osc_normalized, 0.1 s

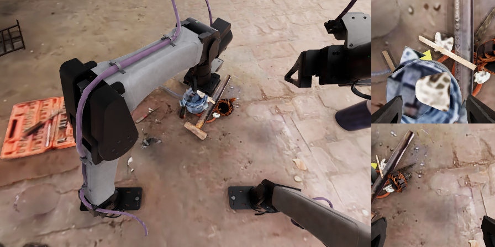R 282 -297 301, 48 0 -88, 2 -100 1, 90. L 380 -68 124, 21 -15 -97, -55 -84 1, 58. Camera 60 -1 554, 38 0 -92, -1 -100 0

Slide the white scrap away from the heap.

[0.000, 0.000, 0.000, 0.000, 0.000, 0.000, -1.00, 0.003, -0.004, -0.016, 0.000, 0.000, 0.000, -0.29]
